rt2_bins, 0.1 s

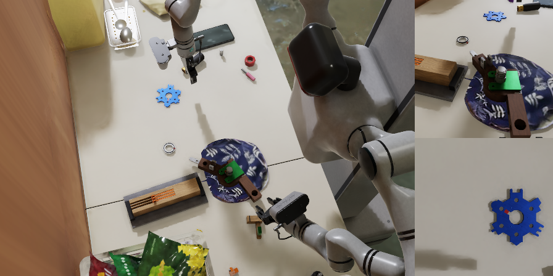R 306 -339 91, -7 -1 -100, 20 -98 0, 39. L 184 151 103, 28 -65 -71, -92 -40 1, 37. Camera 436 542 1385, -9 -44 -89, -98 21 0

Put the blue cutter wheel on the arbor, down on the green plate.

0 128 127 128 128 128 127 105 128 128 128 128 128 128 101
